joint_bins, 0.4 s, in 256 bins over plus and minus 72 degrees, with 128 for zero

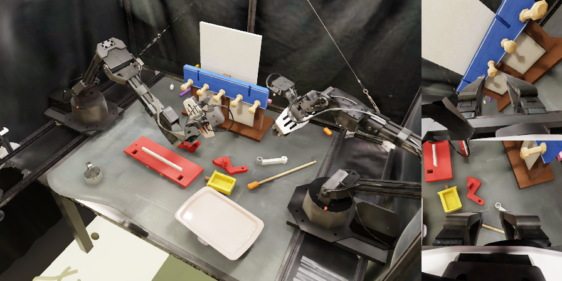R joints -17 -55 52 -1 58 0, 64 -266 214, 18 55 -82, 96 -28 2, 24. L joints -8 40 -2 85 96 -74, 157 3 154, 100 -1 -1, -1 -58 -81, 38. Camera -682 -461 855, 64 36 -68, 49 -87 0

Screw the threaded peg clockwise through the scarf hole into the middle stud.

128 128 128 128 128 128 105 130 128 129 129 126 128 163
